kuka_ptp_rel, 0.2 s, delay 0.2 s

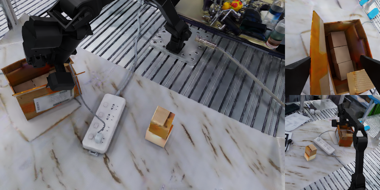R joints -18 128 122 -59 23 9, 481 -226 172, 25 -49 -84, -57 -77 28, 86. Camera 762 200 690, -56 -23 -80, -49 87 9

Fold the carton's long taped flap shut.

PTP_REL {A1 -2.15, A2 -0.85, A3 -1.70, A4 1.62, A5 -0.94, A6 -2.07}
